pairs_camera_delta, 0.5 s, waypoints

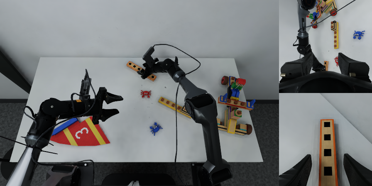R 15 -139 1001, -59 -6 80, 55 -75 36, 53. L -83 43 643, 80 -4 60, -29 85 45, 53. Camera 884, 1 -42 -91

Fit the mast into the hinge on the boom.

R: position x=-12 y=-8 z=+4 rotation rx=+0.8 ry=-0.4 rz=+0.4 grip=+1 | L: position x=+0 y=+0 z=+0 rotation rx=+0.0 ry=+0.0 rz=+0.1 grip=-1
